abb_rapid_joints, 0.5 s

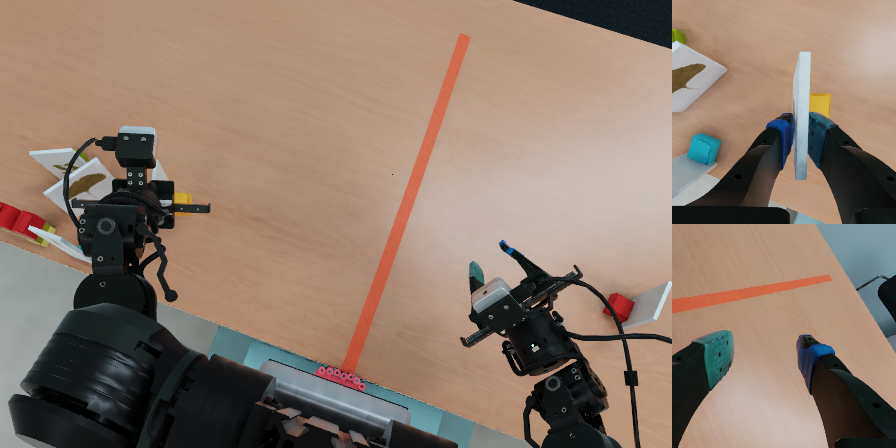R joints -14 42 -20 92 -8 11 17, 278 -133 161, 73 58 -35, 67 -53 52, 37. L joints 16 -9 -30 109 -12 -6 66, 222 323 138, 47 25 -85, 32 -94 -10, 5. Camera 48 -2 915, 26 9 -96, 34 -94 0
T_ROB_R: MoveAbsJ [-13.7,42.0,-19.8,92.1,-8.4,10.6,16.9], vmax, fine, tool0;
T_ROB_R: g_MoveTo 37.4;
T_ROB_L: MoveAbsJ [16.3,-9.3,-29.5,109.3,-11.5,-5.7,65.5], vmax, fine, tool0;
T_ROB_L: g_MoveTo 4.8;

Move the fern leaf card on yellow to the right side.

T_ROB_R: MoveAbsJ [0.6,39.3,-30.0,92.0,-19.9,17.7,16.4], vmax, fine, tool0;
T_ROB_R: g_MoveTo 38.3;
T_ROB_L: MoveAbsJ [22.5,-13.9,-23.2,112.9,-12.2,-18.9,56.8], vmax, fine, tool0;
T_ROB_L: g_MoveTo 0.0;
